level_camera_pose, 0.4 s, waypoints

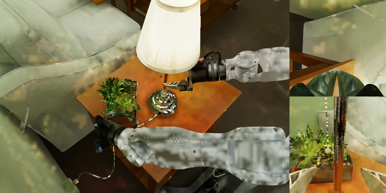R 93 665 551, -94 31 10, 10 -1 99, 73. L -194 772 392, -63 58 52, -45 -81 37, 0. Camera 849, 0 82 57, 100 0 0
R523666388406531510510499599073 L451693348437558552455419537000

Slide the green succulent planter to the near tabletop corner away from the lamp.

R519668389406531510511499599072
